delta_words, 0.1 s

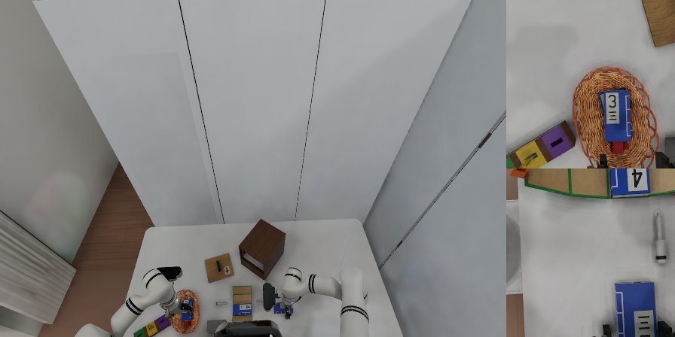R 108 1252 338, 0 100 0, -3 0 100, 55. L -326 1138 294, 0 100 0, 100 0 6, 57. Camera 1271, -2 72 69, 100 3 0

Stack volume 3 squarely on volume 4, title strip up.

R up 4 tipaway 0 open 1 L down 11 away 13 open 1
